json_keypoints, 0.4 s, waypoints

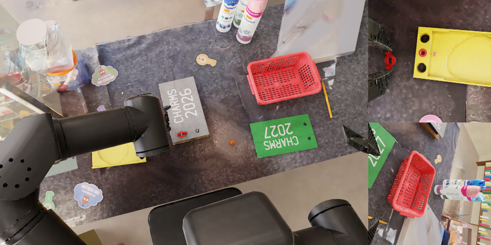R 269 -447 194, 77 30 -57, 37 -93 1, 95. L 361 94 21, 0 0 -100, 100 -2 0, 33. Camera 166 54 931, 25 -6 -97, -25 -97 0
{"right": {"points": [176.6, -483.5, 262.0, 247.5, -394.2, 193.6, 290.0, -500.6, 194.7]}, "left": {"points": [361.7, 94.1, 141.4, 387.9, 93.9, 21.3, 334.5, 94.7, 21.5]}}

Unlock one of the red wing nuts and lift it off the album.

{"left": {"points": [361.8, 94.6, 141.2, 394.9, 94.5, 21.1, 328.2, 95.1, 21.3]}}
